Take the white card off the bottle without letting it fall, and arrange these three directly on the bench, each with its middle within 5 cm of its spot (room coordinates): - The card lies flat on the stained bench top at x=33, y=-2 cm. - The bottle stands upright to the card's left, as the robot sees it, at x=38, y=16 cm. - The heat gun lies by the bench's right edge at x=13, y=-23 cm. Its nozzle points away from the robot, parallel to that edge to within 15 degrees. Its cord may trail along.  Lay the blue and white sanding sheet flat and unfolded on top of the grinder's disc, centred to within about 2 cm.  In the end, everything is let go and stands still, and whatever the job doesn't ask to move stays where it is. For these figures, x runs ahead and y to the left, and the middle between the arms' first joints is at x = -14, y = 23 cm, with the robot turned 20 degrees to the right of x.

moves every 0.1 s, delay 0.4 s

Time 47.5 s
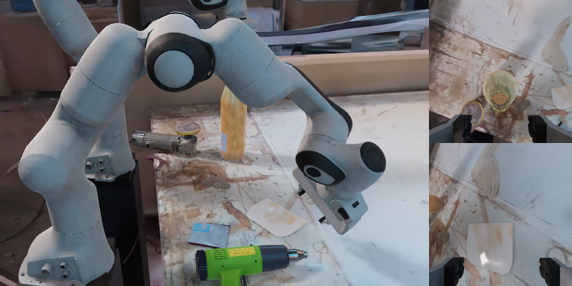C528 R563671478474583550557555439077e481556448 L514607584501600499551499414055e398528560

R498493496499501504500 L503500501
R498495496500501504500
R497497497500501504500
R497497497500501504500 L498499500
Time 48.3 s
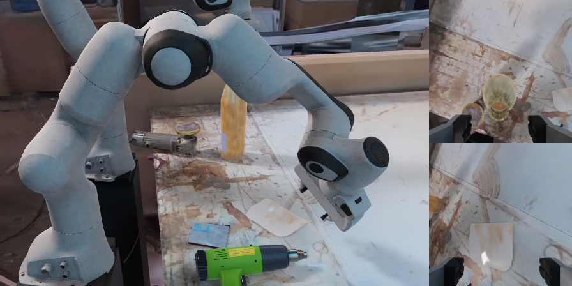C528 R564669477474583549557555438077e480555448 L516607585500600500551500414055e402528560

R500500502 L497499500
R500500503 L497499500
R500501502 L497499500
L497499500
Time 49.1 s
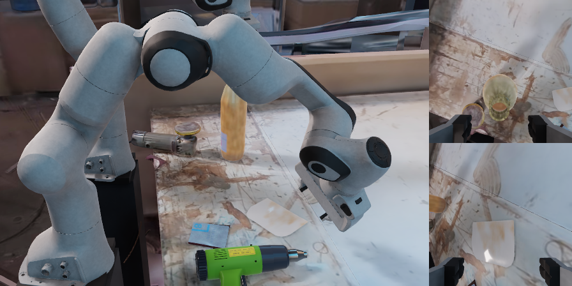C528 R563668476472582550555556438077e480555447 L516607585501600500551500414055e401528559

hold
hold
L499509500
L499517500
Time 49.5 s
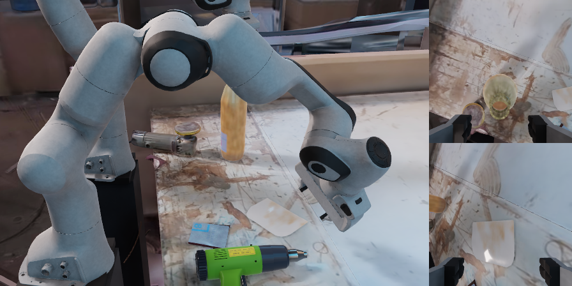C528 R563668476472582550554556438077e480555447 L516607585500600500551500414055e401528559

L500529500
L503535501
L506531501
L507530502
L509527502
L509521502
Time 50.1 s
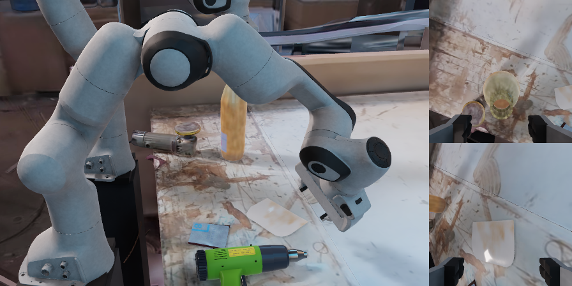C528 R563668476472582550554556438077e480555447 L514612584499600500551501414055e402528560

L509514502
L509509502
L509505502
L509504502
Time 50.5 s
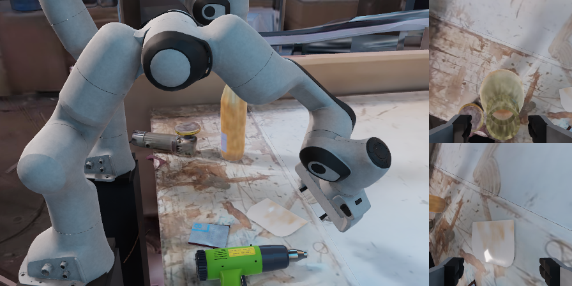C528 R563668476472582550554556438077e480555447 L513619584498600500551501414055e403528560

L509504502
L507505502
L505504501500500499460
L503503501500500500460
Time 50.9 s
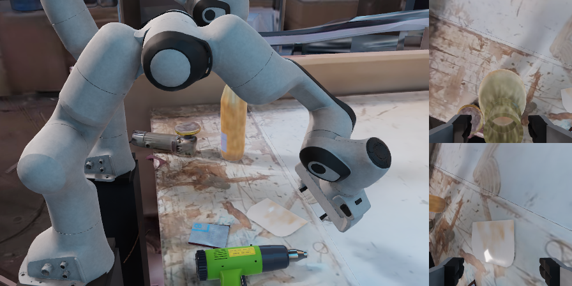C528 R563668476472582550554556438077e480555447 L514620584499600500551500414055e405527560

L501501500500500500462
L501500500500500500473
L501500500500500500473
L501500500500500500473
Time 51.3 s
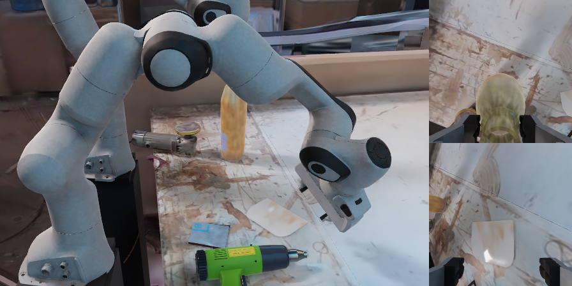C528 R563668476472582550554556438077e480555447 L515622585500600500551500414028e406527560

L501493500
L501487500
L501481500
L501475500
L501475500
L501475500
L501475500
L501475500
L500477500
L498483500
L496491499
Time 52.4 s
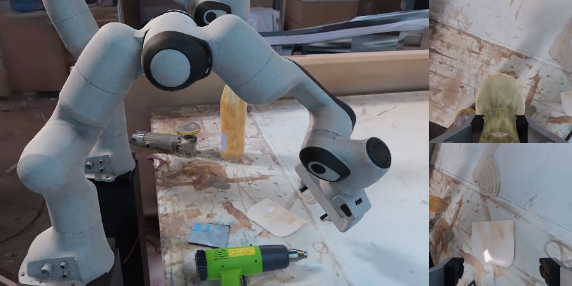C528 R563668476472582550555556438077e480555447 L516621585500600500551500414027e406527560

L496498499
L497502499
L498504499
L499504499
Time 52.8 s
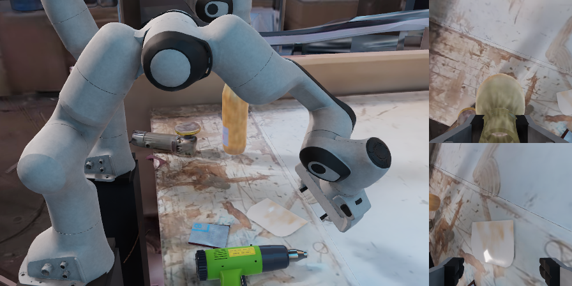C528 R563668476472582550555556438077e480555447 L516615585501600500551500414027e404528560

L499504499
L500504500
L500503500
hold
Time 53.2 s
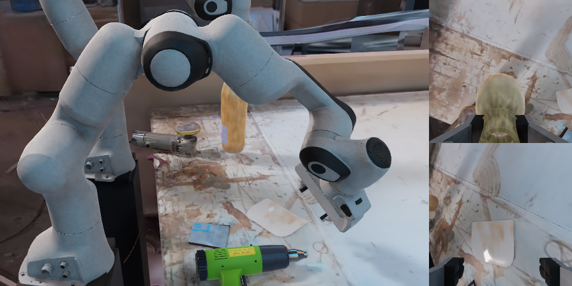C528 R563668476472582550555556438077e480555447 L516614585500600500551500414027e403528560

hold
L502500500
L502500500
L505500495
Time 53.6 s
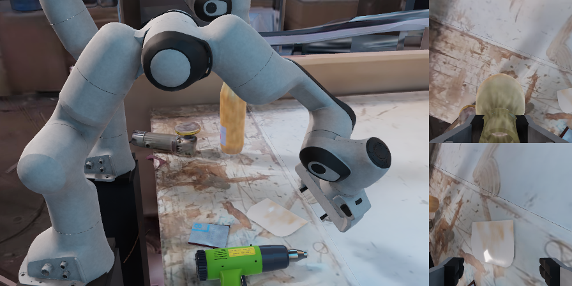C528 R563668476472582550555556438077e480555447 L515615585499600500551500414027e403528560

L508500491
L514500480
L519499471
L525499462
L530499457
L531499459
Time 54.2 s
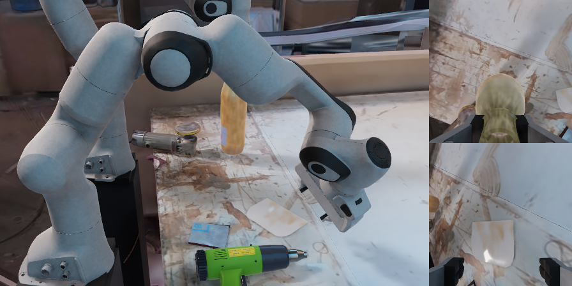C528 R563668476472582550555556438077e480555447 L516615583500600500550500413027e404528560

L533499458498497501490
L534499458498497501490
L534499457497497501490
L535500455497497501490
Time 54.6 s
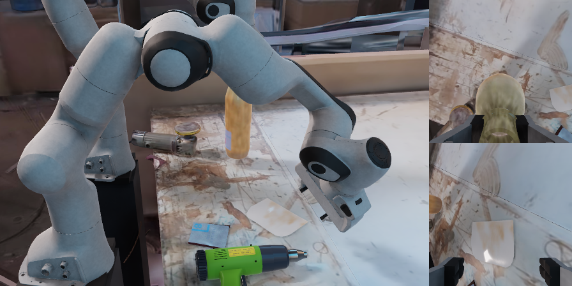C528 R563668476472582550555556438077e480555447 L521615572501600502549501413027e406527560

L535500454497497501490
L534500455497497501490
L532501458497496501490
L528502463498496502490
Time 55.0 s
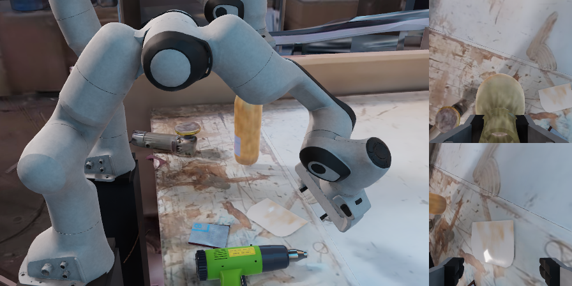C528 R563668476472582550555556438077e480555447 L528614561501600502548501413027e413527560

L525503468498497502490
L521503475498497502490
L517506482498497502490
L513509487498497502490
